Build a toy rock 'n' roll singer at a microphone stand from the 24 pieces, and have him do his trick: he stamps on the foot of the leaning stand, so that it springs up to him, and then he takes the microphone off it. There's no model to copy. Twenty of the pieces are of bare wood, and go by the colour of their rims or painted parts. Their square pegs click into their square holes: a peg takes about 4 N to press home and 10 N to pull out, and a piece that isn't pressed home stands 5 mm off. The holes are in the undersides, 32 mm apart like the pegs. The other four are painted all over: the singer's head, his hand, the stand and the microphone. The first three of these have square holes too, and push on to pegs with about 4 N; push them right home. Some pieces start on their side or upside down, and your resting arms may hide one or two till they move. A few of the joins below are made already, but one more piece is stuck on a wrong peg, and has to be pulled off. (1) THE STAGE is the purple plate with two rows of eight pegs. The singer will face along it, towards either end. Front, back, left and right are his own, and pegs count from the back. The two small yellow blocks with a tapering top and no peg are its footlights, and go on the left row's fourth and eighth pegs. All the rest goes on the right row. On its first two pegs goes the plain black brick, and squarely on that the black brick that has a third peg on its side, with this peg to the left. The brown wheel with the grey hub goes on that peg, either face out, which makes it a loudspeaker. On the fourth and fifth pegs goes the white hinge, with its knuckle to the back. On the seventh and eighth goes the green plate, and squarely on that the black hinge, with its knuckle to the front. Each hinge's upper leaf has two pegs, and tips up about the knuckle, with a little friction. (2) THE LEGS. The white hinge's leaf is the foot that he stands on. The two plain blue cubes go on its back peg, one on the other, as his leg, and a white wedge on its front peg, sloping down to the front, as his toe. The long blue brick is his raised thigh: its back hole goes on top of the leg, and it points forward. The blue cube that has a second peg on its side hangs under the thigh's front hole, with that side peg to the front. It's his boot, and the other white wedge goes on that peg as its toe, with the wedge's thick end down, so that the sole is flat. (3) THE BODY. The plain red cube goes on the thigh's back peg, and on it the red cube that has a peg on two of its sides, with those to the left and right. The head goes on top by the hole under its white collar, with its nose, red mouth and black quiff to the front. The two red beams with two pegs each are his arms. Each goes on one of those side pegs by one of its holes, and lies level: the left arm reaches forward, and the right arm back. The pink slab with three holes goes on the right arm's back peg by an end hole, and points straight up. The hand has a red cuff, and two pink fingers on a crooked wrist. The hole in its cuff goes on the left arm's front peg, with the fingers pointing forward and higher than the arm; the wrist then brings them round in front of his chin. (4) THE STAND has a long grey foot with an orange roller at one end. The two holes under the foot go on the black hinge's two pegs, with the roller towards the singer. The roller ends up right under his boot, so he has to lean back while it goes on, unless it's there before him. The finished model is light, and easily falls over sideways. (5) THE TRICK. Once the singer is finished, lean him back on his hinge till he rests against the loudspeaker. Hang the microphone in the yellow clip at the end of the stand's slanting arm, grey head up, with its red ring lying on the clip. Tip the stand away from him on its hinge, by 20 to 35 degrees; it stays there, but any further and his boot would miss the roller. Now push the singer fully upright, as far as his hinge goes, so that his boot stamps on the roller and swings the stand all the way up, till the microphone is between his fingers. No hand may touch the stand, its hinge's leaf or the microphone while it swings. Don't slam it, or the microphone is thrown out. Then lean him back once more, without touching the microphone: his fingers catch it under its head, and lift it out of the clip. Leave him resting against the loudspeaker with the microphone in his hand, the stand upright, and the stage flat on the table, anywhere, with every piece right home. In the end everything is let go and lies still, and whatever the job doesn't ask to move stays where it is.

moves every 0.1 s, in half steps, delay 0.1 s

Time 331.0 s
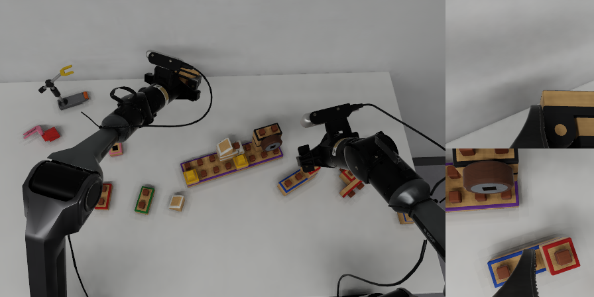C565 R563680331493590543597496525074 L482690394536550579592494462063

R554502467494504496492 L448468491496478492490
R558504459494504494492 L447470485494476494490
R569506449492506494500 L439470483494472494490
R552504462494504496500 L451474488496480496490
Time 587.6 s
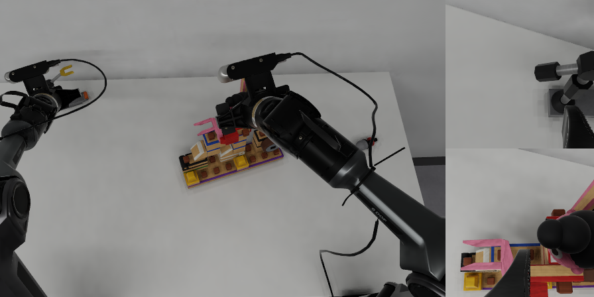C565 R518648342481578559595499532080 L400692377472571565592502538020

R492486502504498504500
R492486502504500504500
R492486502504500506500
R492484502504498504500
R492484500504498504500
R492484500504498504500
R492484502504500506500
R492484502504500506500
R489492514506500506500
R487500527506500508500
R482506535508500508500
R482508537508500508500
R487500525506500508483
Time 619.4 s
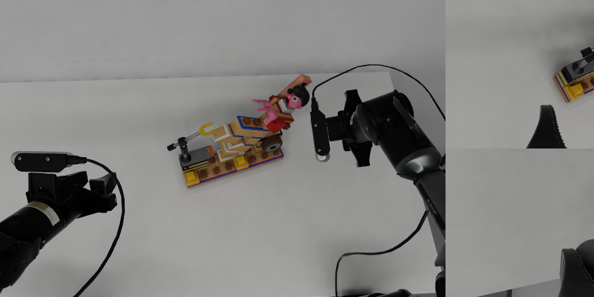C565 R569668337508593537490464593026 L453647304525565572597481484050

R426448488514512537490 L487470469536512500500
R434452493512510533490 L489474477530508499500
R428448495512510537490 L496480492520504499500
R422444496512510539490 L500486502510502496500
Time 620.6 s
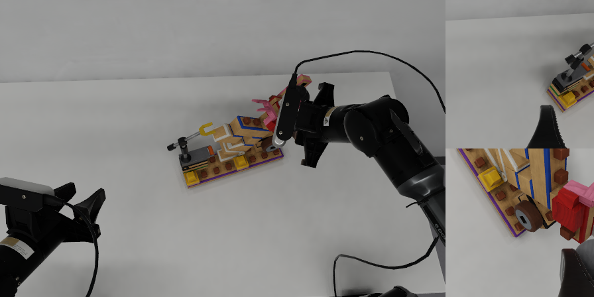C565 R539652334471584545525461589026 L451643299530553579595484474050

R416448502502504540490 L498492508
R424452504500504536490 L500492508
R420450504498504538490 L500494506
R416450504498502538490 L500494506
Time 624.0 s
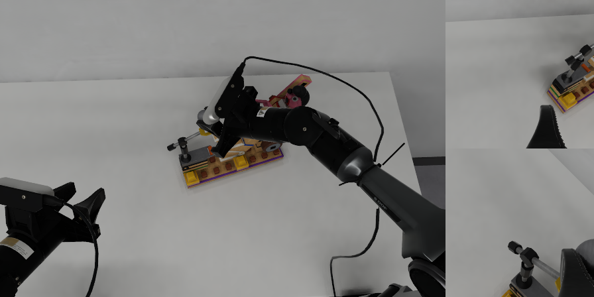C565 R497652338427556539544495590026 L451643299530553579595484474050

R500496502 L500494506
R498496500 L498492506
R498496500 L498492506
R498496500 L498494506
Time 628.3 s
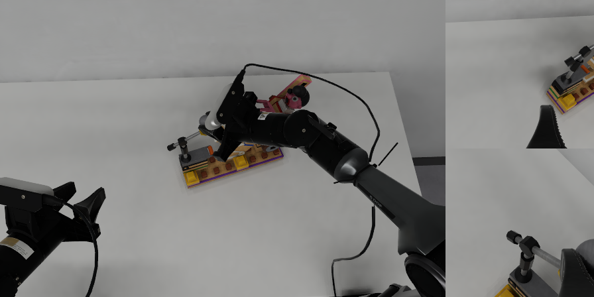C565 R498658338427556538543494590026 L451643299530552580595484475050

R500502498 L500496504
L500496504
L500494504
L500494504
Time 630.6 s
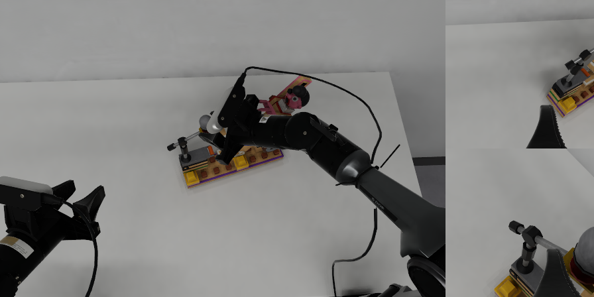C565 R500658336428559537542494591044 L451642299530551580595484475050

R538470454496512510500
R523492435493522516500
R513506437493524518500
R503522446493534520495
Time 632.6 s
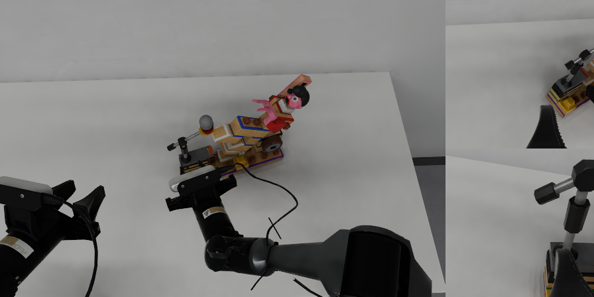C565 R489682325466538586593499537032 L451642299530551580595484475050

R493492526506508504500
R493492524506506504500
R493492524506506504500
R495490520506506504500
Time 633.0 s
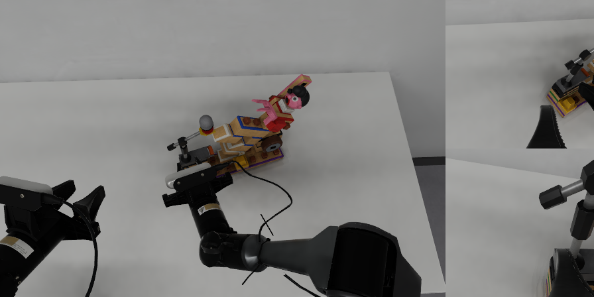C565 R488683328467537587593499536032 L451642299530551580595484475050

R499488516504506504500
R501486512504506504500
R504486510504506504500
R504486510504506504500
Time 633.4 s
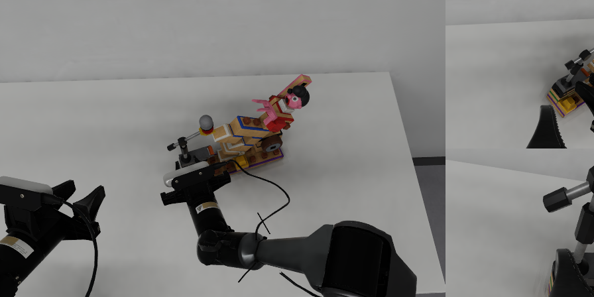C565 R487683328467536587593499535032 L451642299530551580595484475050

R504488510504506504500
R504488510504504504500
R504486510502504504500
R504486510502504504500
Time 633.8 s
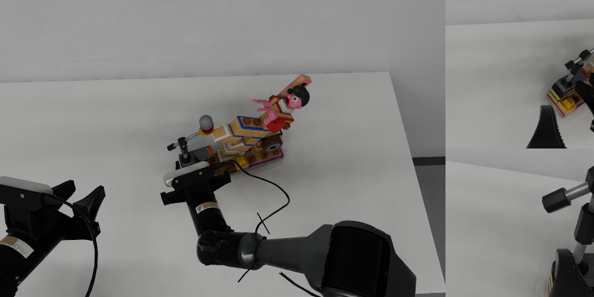C565 R487683329467536587594499535032 L451642299530551580595484475050

R504488508502504504500
R504488508502504504500
R502488508502504504500
R502488508502504504500
R504488508502504504500
R502488508502504504500
R504488508502504504500
R504488508502504504500
R502488508502504504500
R502488508502504504500
R504488508502504504500
R502488508502504504500
R504488508502504504500
R504488508502504504500
R502488508502504504500
R502488508502504504500
R504488508502504504500
R504488508502504504500
R502488508502504504500
R502488508502504504500
R504488508
R502488508
R502488508
R502488508502504504500
R504488508
R504488508
R502488506
R502488506
R502488506
R495494522
R490498538500504506500
R488500549502504506500
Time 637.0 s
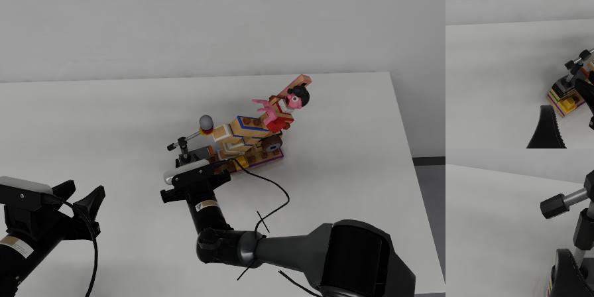C565 R487683331468535588594500534032 L451642299530551580595484475050

R486502551502504504500
R488500533502502504485
R493496518500502502485
R498496506500502502493
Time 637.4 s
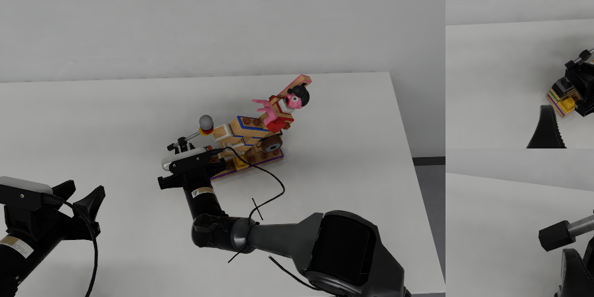C565 R485684337469534589594501533018 L451642299530551580595484475050

R498496504
R500496504
R500496504
R500494502502502498500
R500494498502504496500
R498494496504504492500
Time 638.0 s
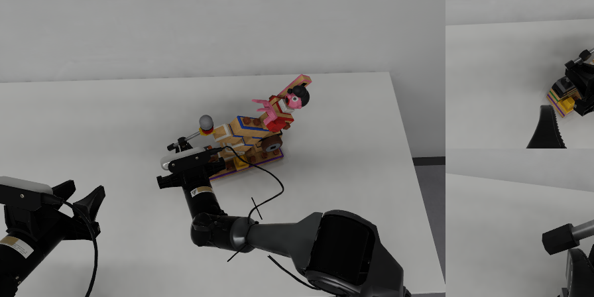C565 R485684337469535589594501533018 L451642299530551580595484475050

R498494498504504492500
R494492496504504490500
R494492496507502488500
R492494496507502484500
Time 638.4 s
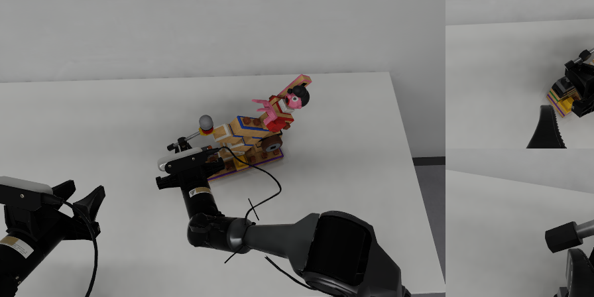C565 R485684337472535590595495531018 L451642299530551580595484475050

R488492493507502482500
R484494491507502480500
R484494491507500480500
R484494491509500478500
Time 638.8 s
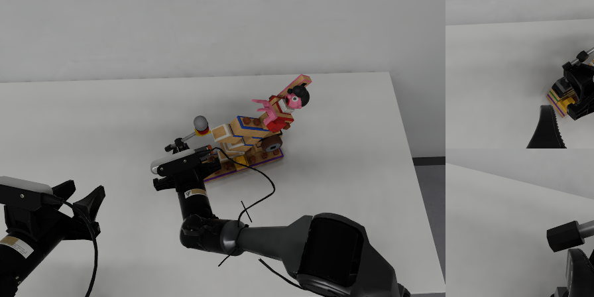C565 R483684337476534591594484530018 L451642299530551580595484475050

R484496491509500478500
R484496491507500478500
R484498491507502478500
R484498491507502478500
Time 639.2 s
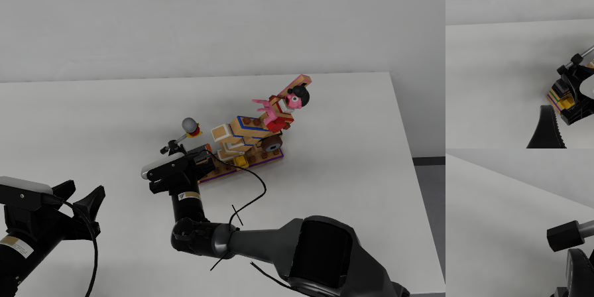C565 R481684336480533592591471530018 L451642299530551580595484475050

R486498489507500480500
R488498491505500482500
R488500491505500484500
R488500491505500486500
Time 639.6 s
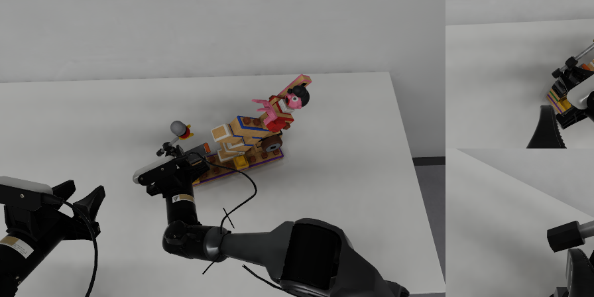C565 R480684336484532593587460529018 L451642299530551580595484475050

R490500492505500488500
R492500492502500492500
R492498492502502492500
R494498492
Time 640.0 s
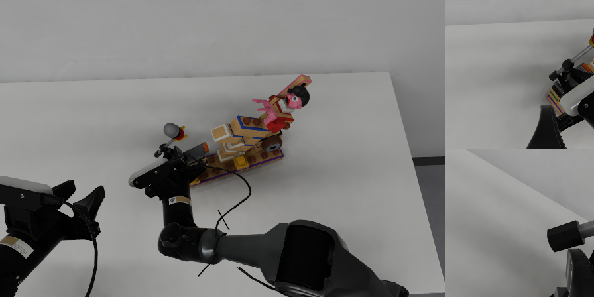C565 R479685335485530594585455528018 L451642299530551580595484475050

R494498494
R494502494500498500500
R494504494498496500500
R494504494
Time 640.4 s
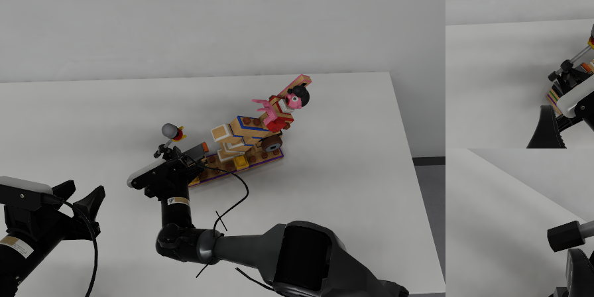C565 R478685335486530594584453528018 L451642299530551580595484475050

R494504494
R496504494
R496504494
R496504494
R496504494
R498502494
R498504494
R498502494
R496502494
R496502494
R496502494
R498502494
R498502494
R498502494500498500509
R498500496500498500509
R498500496
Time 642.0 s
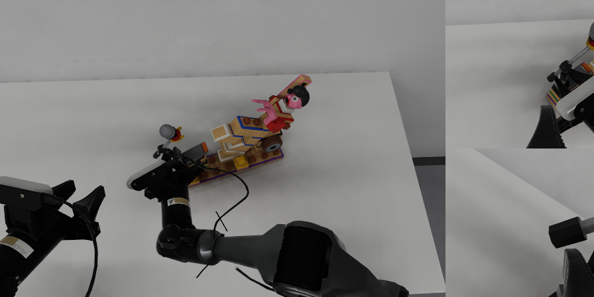C565 R478686335485531594583453529026 L451642299530551580595484475050

hold
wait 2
R507486488500504504500
R511476481500506506500
R516472461500506504500
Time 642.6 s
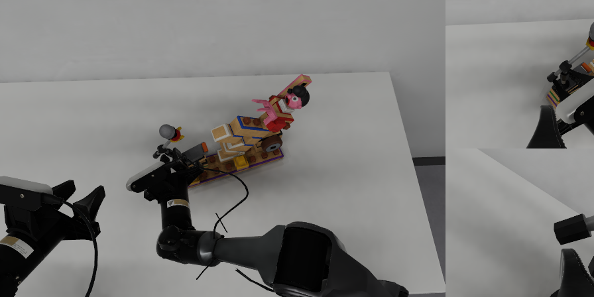C565 R478685333484531594583453530026 L451642299530551580595484475050

R519470447500506504500
R543456446496502510500
R562440453489500515500
R591424488485500523510
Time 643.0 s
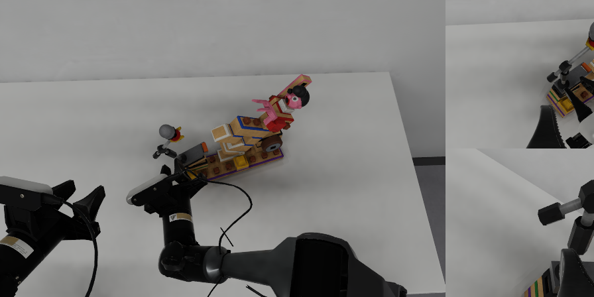C565 R482678324482532593584457531026 L451642299530551580595484475050

R603420515485498529510
R603436525484498531512
R595452525485498529508
R581462520485496527500
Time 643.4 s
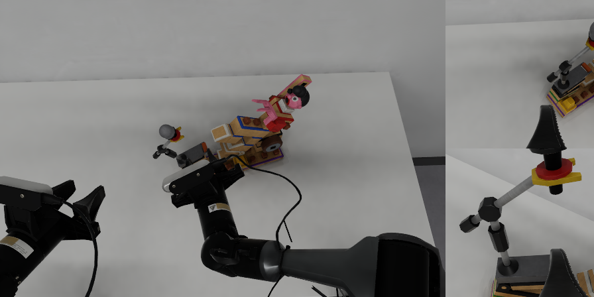C565 R499667326475537589590474536043 L451642299530551580595484475050

R577468514485496527508
R580470510485494529508
R568476507487496525500
R568478503485494529508
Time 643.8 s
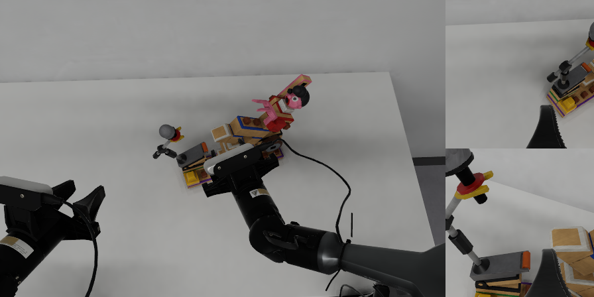C565 R512662327467540585591492540050 L451642299530551580595484475050

R572476499482492533508
R554482499487494525500
R548482492487492527508
R553480491484490531508
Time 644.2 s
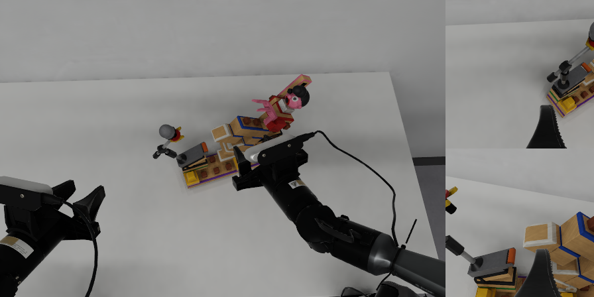C565 R522659327457541581590510543062 L451642299530551580595484475050

R554474493478488535511
R546472492476486533508
R540472498473486527511
R536472506471486525508
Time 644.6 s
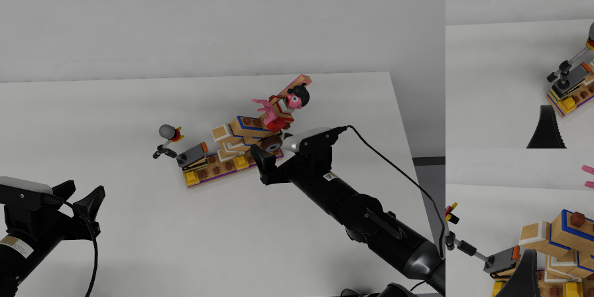C565 R531655326445542572583532545076 L451642299530551580595484475050

R539468524467490520500
R544462538467490516500
R550470552467494512500
R555482559468496508500
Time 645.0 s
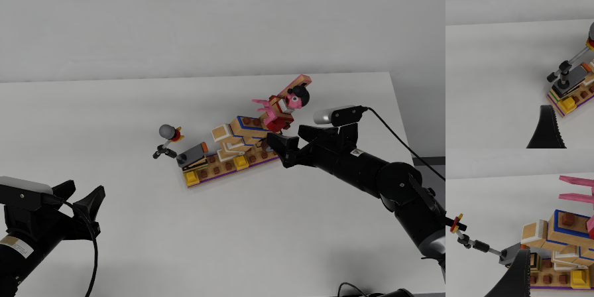C565 R538651332437549560577549541080 L451642299530551580595484475050

R555488559470498507500
R555494561474498507500
R553500559478500505500
R547502554482500505500
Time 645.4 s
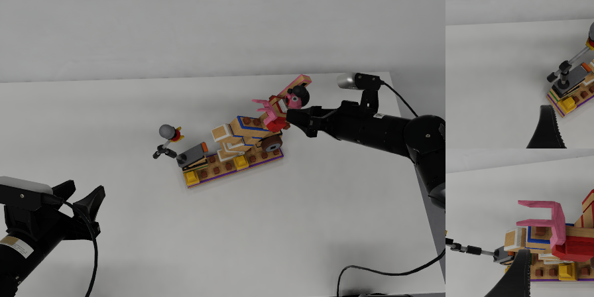C565 R547651342435557550575557532080 L451642299530551580595484475050

R542500546486502503500
R522504539490500504500
R506508532494500504500
R499508528
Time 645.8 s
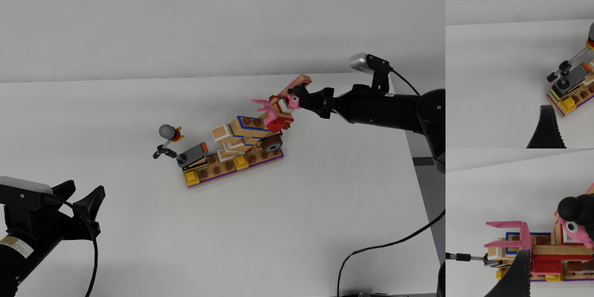C565 R552653348435560546575560527080 L451642299530551580595484475050

R497506526
R497500524500502502500
R497498524
R495498524
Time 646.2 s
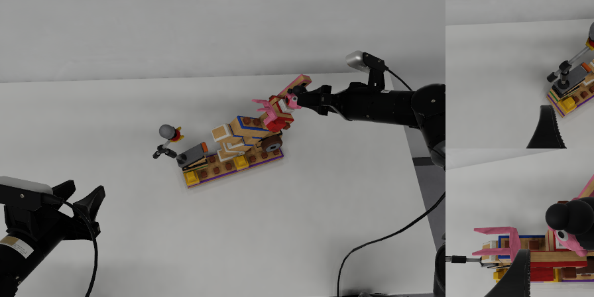C565 R552656350435561544575561525080 L451642299530551580595484475050

R495500524
R497498522
R499494520
R499490516
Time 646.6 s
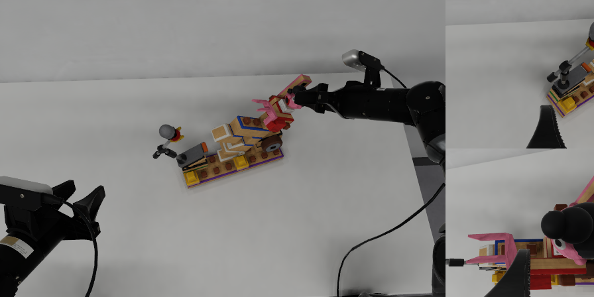C565 R551658352435562544575562524080 L451642299530551580595484475050

R499488514
R499486514
R497486512
R497486512
R499488512
R499488512
R499488512
R499488512
R499488512
R499488512
R500488510
R500492508
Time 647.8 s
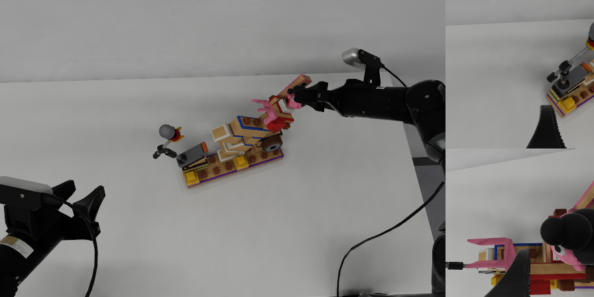C565 R551657353435561545575561525080 L451642299530551580595484475050

R500496504
hold
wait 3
R490506510
R479516519500498500500
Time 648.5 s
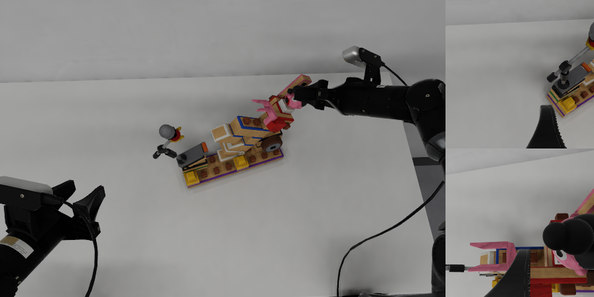C565 R551657354435560545575561526080 L451642299530551580595484475050

R471524525
R469526525500498502500
R479516517502500502483
R490506510502500502483
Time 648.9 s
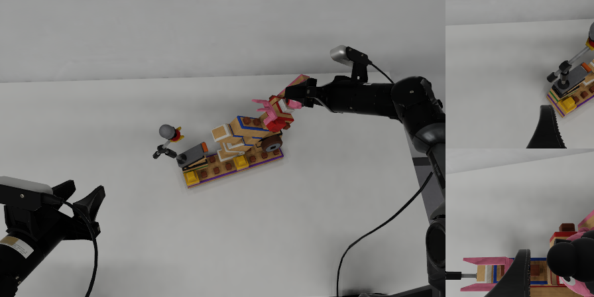C565 R546661358434560545574562526071 L451642299530551580595484475050

R498500502502500500491
hold
hold
hold
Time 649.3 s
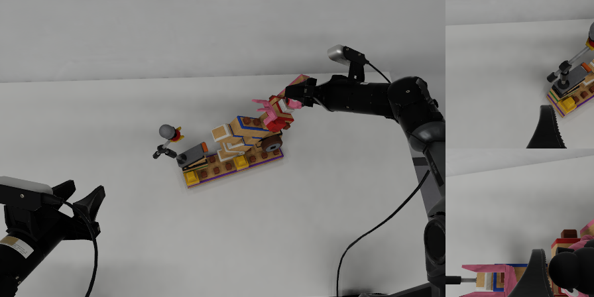C565 R546661358434560545574562527063 L451642299530551580595484475050

R498494494500500498500
R496488492502500494500
R494486492502500492500
R494486492502502492500
R492484492502500492500
R488482491502500492500
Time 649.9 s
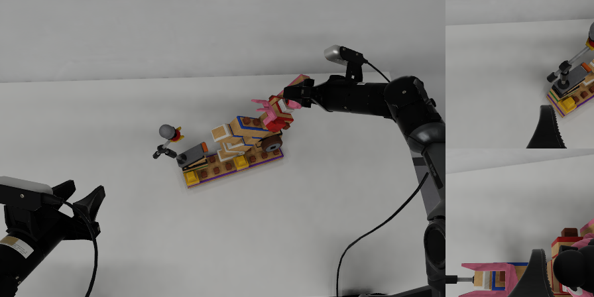C565 R545660358436562546577558527063 L451642299530551580595484475050

R486480491504500492500
R486480491504500492500
R484480491504500490500
R483478489504500490500
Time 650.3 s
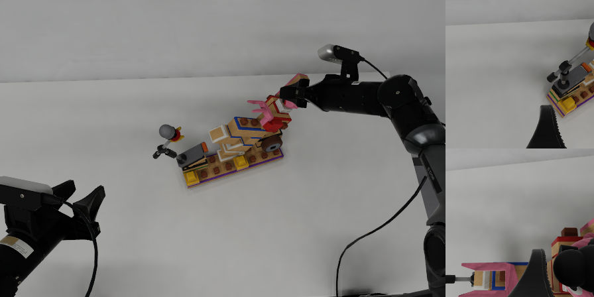C565 R543659357439564547579554528063 L451642299530551580595484475050

R481478489505502488500
R481478489507502488500
R479478489507502486500
R479478489507502486500
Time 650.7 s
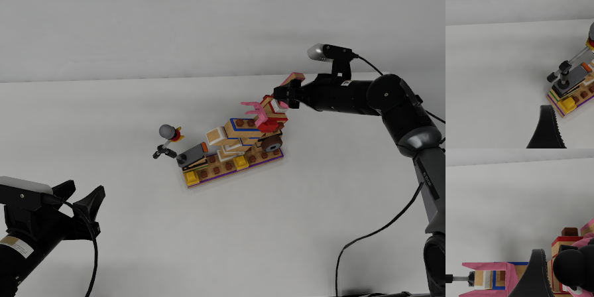C565 R539657356444567549583548529063 L451642299530551580595484475050

R477478489507502484500
R475478489507502484500
R475478489507502484500
R475480489507502484500
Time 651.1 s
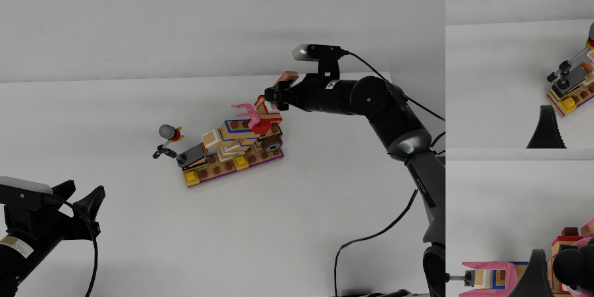C565 R535655354450571550587539531063 L451642299530551580595484475050

R473490487505502482500
R473500487501502480500
R475498487503504480500
R475496489505504480500
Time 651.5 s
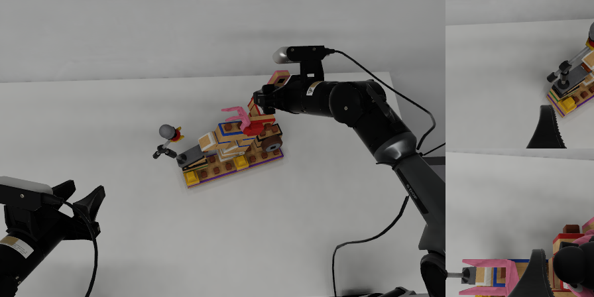C565 R529654352457574552590529532063 L451642299530551580595484475050

R476498491505504480500
R478498491505504480500
R478498491505504482500
R478498491505504482500
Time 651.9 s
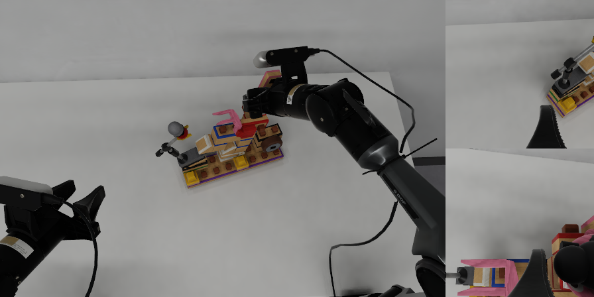C565 R525653350466576555593518533063 L451642299530551580595484475050

R478498493503504484500
R480498493503504484500
R484500493503504486500
R486500495505504486500
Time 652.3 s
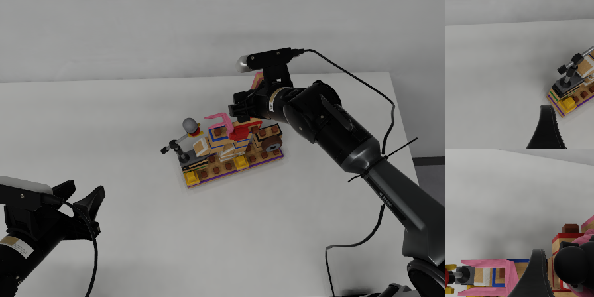C565 R520652348472577557594510533063 L451642299530551580595484475050

R488500497505504488500
R488500497505504488500
R490500498505504488500
R492500498504504490500
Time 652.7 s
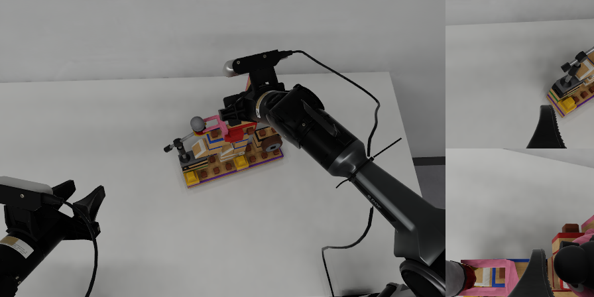C565 R517652347477578559594503533063 L451642299530551580595484475050

R494500500502504492500
R496498500502504492500
R498498500502504492500
R498498500504504492500
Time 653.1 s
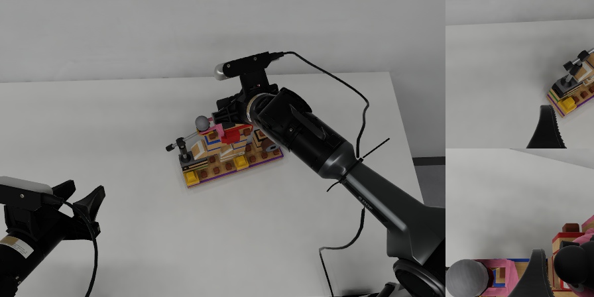C565 R515653347480578559594499533063 L451642299530551580595484475050

R500498502502504494500
R504498504502504496500
R502496502502504500500
R498494500502502502500
